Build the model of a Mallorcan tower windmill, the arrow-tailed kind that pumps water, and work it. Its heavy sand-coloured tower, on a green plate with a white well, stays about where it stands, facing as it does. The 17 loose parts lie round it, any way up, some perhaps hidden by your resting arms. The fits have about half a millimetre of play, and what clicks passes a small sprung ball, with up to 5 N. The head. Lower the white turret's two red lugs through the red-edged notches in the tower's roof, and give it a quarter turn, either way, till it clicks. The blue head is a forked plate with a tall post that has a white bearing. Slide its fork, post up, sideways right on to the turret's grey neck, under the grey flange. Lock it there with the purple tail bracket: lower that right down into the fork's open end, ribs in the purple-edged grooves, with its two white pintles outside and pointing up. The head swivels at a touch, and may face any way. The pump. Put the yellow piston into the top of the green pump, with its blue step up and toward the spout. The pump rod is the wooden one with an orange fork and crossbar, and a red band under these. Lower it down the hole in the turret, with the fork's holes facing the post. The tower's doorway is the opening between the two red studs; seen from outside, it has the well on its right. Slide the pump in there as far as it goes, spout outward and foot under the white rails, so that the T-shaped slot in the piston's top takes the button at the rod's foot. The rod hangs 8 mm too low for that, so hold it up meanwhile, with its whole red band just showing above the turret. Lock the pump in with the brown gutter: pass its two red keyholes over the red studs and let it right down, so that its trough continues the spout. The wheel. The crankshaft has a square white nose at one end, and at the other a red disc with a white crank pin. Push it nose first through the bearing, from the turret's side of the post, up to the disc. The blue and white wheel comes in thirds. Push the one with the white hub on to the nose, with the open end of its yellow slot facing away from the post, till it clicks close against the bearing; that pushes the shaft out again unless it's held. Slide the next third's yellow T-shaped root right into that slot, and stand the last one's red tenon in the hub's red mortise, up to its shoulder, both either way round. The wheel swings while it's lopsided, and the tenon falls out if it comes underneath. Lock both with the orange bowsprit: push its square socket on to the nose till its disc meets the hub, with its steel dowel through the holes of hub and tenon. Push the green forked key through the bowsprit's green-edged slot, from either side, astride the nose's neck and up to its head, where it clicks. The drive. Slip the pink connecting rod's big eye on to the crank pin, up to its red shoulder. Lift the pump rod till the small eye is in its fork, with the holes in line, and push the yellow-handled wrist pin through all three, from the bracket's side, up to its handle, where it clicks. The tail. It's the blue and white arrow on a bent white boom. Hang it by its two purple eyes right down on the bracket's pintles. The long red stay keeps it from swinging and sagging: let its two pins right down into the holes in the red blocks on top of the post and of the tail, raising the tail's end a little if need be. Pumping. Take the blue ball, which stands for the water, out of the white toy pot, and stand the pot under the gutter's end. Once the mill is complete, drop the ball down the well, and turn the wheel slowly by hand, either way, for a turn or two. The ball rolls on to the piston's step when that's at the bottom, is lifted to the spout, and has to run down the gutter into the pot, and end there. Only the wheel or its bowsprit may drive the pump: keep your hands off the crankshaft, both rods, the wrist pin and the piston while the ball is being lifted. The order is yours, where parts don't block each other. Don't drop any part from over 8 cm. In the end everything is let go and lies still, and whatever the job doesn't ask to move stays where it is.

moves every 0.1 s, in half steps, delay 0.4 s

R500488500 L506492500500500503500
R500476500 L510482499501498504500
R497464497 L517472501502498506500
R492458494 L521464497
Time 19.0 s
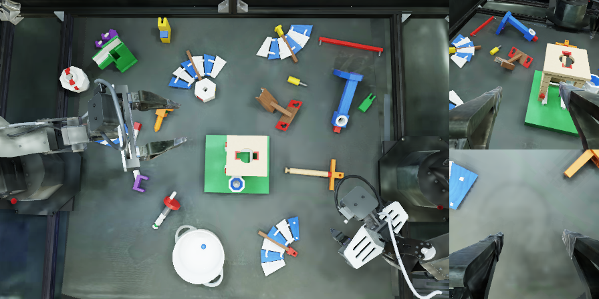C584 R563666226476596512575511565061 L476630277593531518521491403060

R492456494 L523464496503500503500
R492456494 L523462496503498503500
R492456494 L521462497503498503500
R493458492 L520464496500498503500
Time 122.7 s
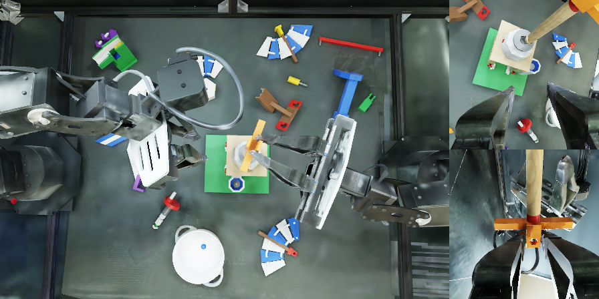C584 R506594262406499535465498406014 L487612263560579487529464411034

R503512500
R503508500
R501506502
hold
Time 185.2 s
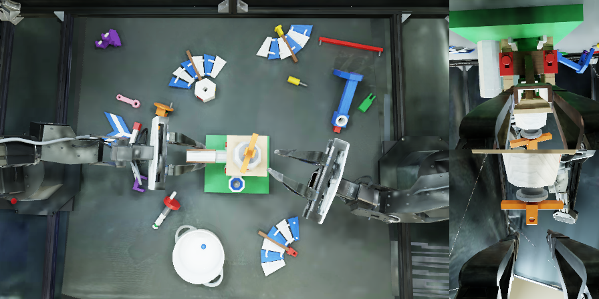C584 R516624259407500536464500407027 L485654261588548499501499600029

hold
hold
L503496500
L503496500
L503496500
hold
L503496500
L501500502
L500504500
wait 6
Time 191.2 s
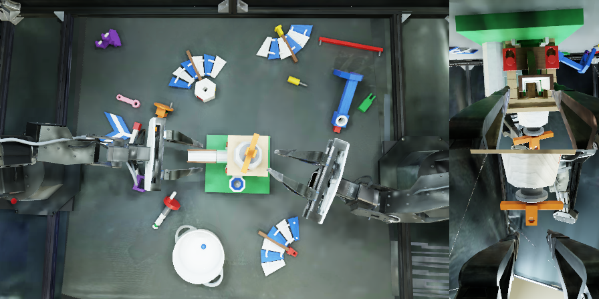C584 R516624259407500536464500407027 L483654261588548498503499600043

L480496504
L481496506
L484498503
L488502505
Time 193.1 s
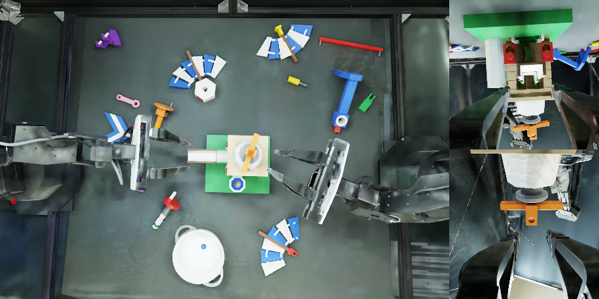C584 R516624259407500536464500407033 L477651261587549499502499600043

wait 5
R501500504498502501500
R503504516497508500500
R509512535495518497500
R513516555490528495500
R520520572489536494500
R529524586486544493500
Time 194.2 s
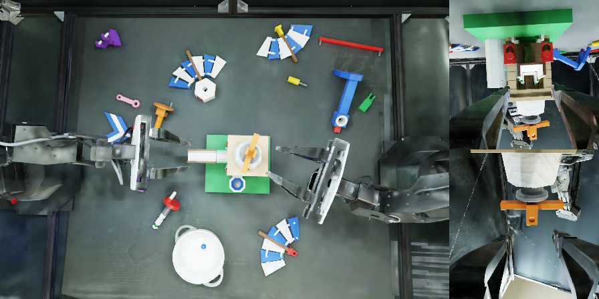C584 R517624260407500537463499407040 L477651261587549499502499600043

R540530592483550493500
R550538594482556492500
R564544592480558489500
R575548589477560488500
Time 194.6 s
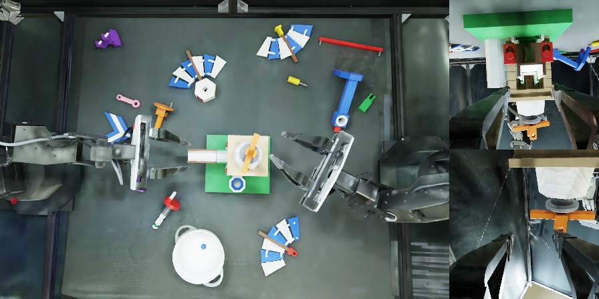C584 R520628270416507554446495416040 L477651261587549499502499600043

R584552578477562488500
R590554567475564487500
R596556552475562487500
R594554538474558488500
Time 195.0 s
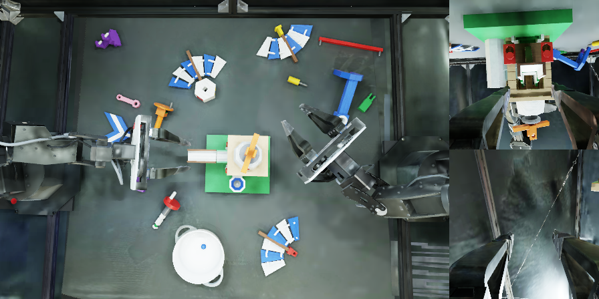C584 R531635286440519577420490440040 L477651261587549499502499600043

R593552525474556488500
R587550515474552488500
R578544504477546488500
R567538495479540491500
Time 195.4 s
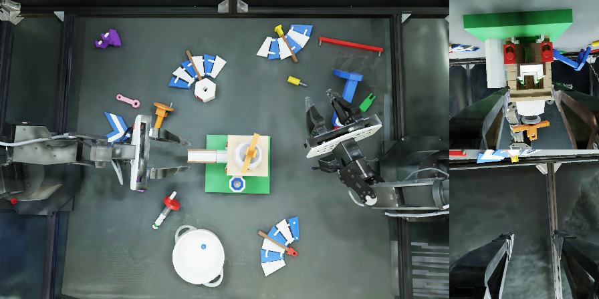C584 R548645296474535590403491476040 L477651261587549499502499600043

R556532491483534493500
R540524491485526495500
R524516495490516495500
R511508498496508498500
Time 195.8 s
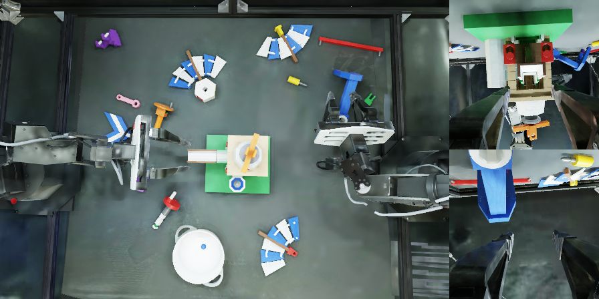C584 R562653298503548588400496506040 L477651261587549499502499600043

R503504497
hold
hold
hold
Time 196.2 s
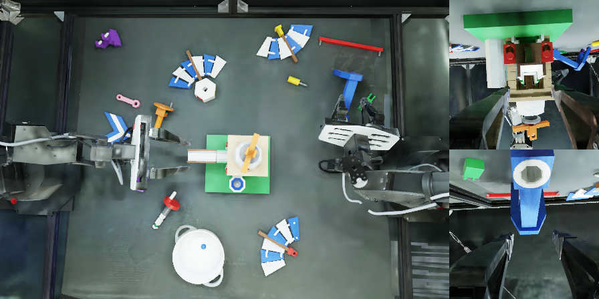C584 R568656297514553584401499517040 L477651261587549499502499600043

hold
R498506507
R500510516
R504514520
R508514522
R509512519
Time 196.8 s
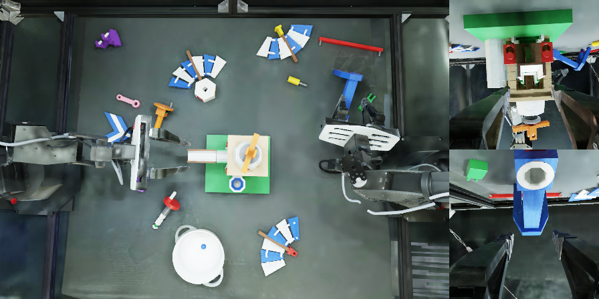C584 R568656296514553584401500517040 L477651261587549499502499600043

R510512518
R509510513
R512510514
R511510512
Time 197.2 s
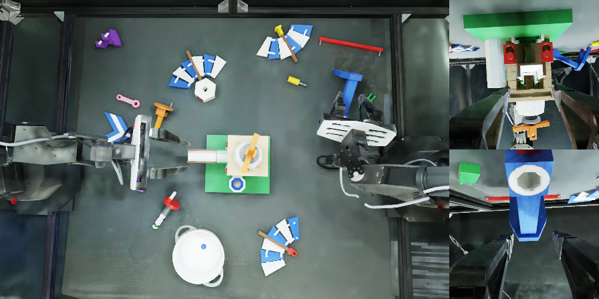C584 R567658300514553583402498518040 L477651261587549499502499600043

R511510512
R509510511
R512510511
R511508509
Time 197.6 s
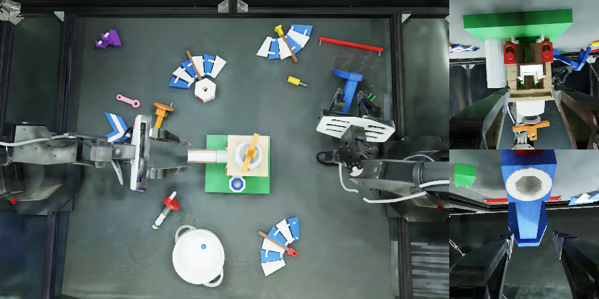C584 R568659302514553583402498517040 L477651261587549499502499600043

R511508509
R511508509
R511506509
R509506508
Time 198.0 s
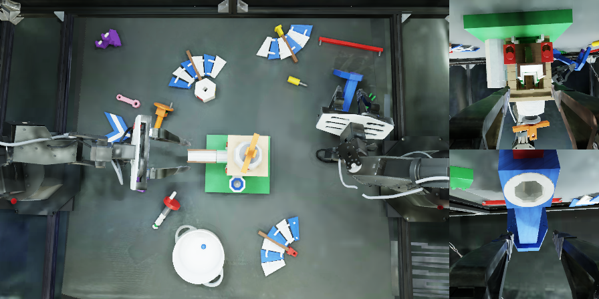C584 R568660303514553584402498517040 L477651261587549499502499600043

R509508508
R511508506
R512508508
R509508508
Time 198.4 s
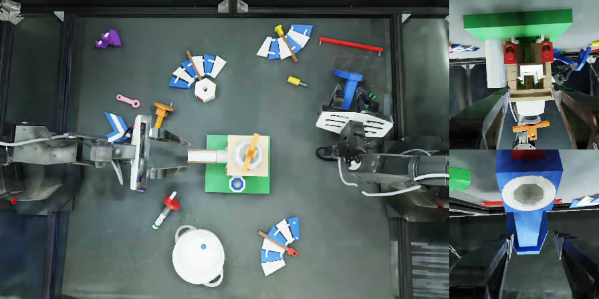C584 R568661305514553584401498517040 L477651261587549499502499600043

R509506508
R511506506
R511504504
R510504502
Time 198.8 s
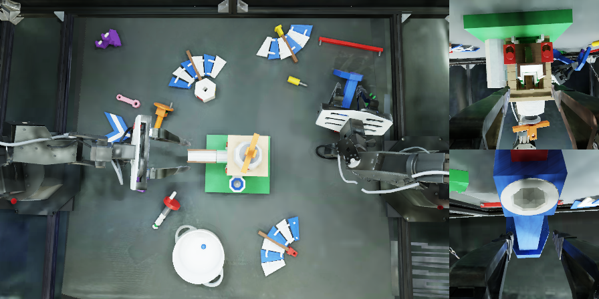C584 R568662306514553584401498517040 L477651261587549499502499600043

R508504501
R508504501
R508502501500500500461
R506502500500500500461
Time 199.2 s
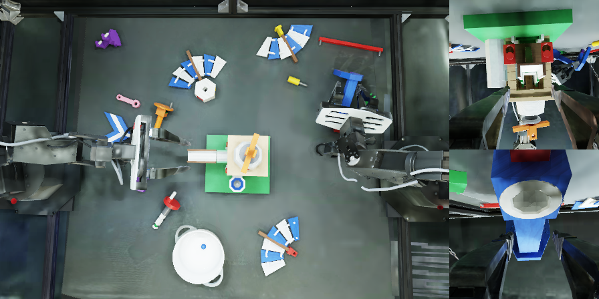C584 R568662307514553584402498517040 L477651261587549499502499600043

R503500500500500500475
R501500502500500500481
R501500502500500500481
R501500502498502501481
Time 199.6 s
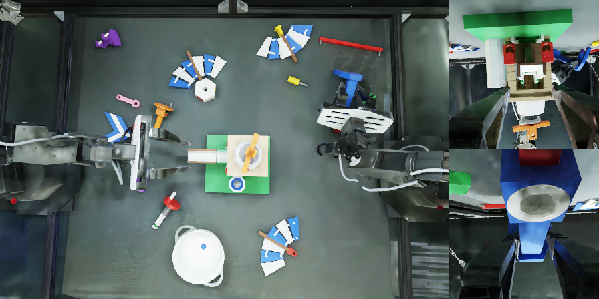C584 R569663307514553584401499517020 L477651261587549499502499600043

hold
hold
hold
hold
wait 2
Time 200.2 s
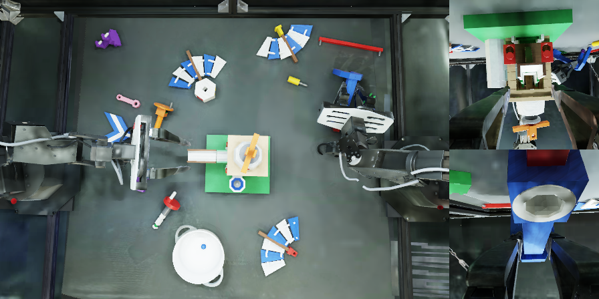C584 R569663307514553584401499517020 L477651261587549499502499600043

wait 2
R499488498
R500476500
R500474500
R497470503
R494466502
R494460502
R491458502
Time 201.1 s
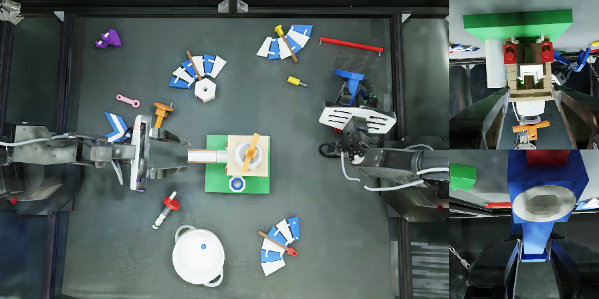C584 R570661306515555582402499518020 L477651261587549499502499600043

R491466502
R493478504
R493488504
R493490504
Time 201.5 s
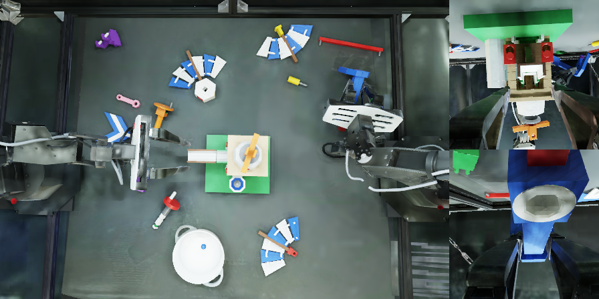C584 R571655306515555582402500518020 L477651261587549499502499600043

R493492504
R493492504
R491492502
R494496502
